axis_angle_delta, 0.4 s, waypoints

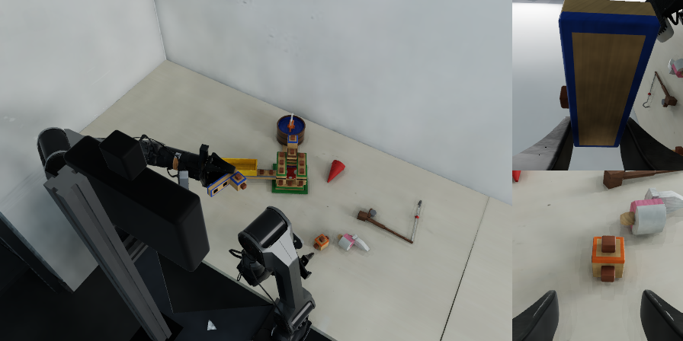R 207 -216 55, 81 -26 -52, -33 -95 -3, 57. L 188 15 278, 27 -96 -6, -2 5 -100, 31. Camera -346 -411 1176, 51 33 -79, 53 -85 -1

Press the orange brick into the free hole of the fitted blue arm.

right position: 1.3 -1.0 -0.6; rotation: -0.49 -0.36 -0.79 3.5; gripper: 5.7
left position: 0.0 0.0 0.0; rotation: 0.90 -0.01 0.43 0.1; gripper: 0.0
